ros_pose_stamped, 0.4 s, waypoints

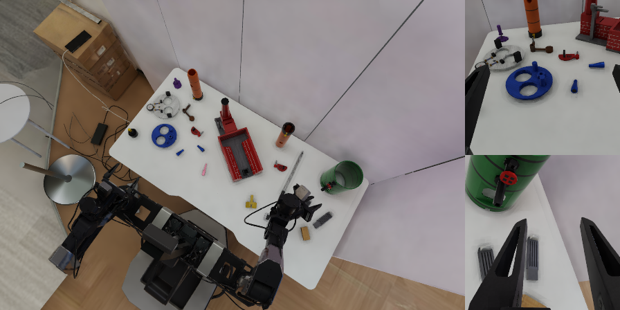R 418 -377 264, 74 -56 -38, -33 -79 52, 41. L 120 324 235, 100 -3 -4, -3 -99 -10, 98. Camera 165 -159 1323, 22 14 -97, 53 -85 0
right_pose: {position: {x: 0.4176, y: -0.3765, z: 0.2642}, orientation: {x: 0.830, y: -0.024, z: 0.454, w: 0.324}}
right_gripper: {position: 0.0414}
left_pose: {position: {x: 0.1198, y: 0.3239, z: 0.2347}, orientation: {x: -0.718, y: 0.047, z: -0.694, w: 0.026}}
left_gripper: {position: 0.0976}

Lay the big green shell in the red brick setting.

right_pose: {position: {x: 0.5081, y: -0.3835, z: 0.1372}, orientation: {x: 0.825, y: -0.012, z: 0.369, w: 0.429}}
right_gripper: {position: 0.0402}
